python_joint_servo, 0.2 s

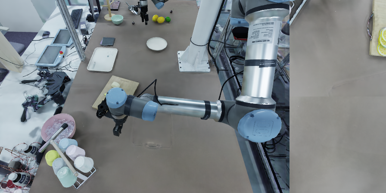R joints 53 -88 101 -64 132 27, 444 -458 93, -5 17 -98, 42 -89 -18, 87. L joints -86 -90 -93 -99 -142 0, 518 742 226, 6 -12 -99, -23 -97 10, 88. Camera 380 1120 1014, 3 -58 -81, -100 -4 0
right.servo_j([0.921, -1.543, 1.756, -1.119, 2.312, 0.463])
right.gripper.move(0.087)
left.servo_j([-1.494, -1.579, -1.630, -1.730, -2.480, 0.007])
left.gripper.move(0.088)

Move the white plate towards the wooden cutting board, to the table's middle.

right.servo_j([0.755, -1.552, 1.799, -0.975, 2.326, 0.620])
